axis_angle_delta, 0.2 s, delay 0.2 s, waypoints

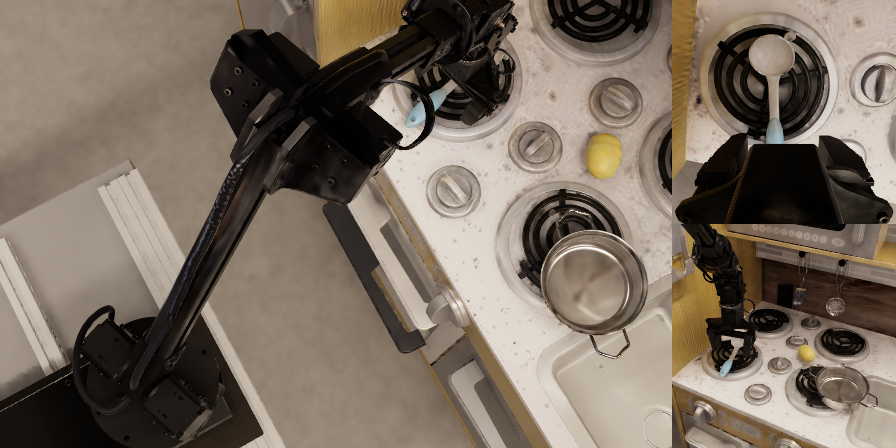R 354 128 68, -3 0 -100, 24 -97 -1, 56. Camera 97 -109 923, 11 20 -97, 87 -49 0

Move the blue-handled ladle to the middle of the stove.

position: -0.9 0.8 -0.1; rotation: -0.13 -0.86 0.49 2.0
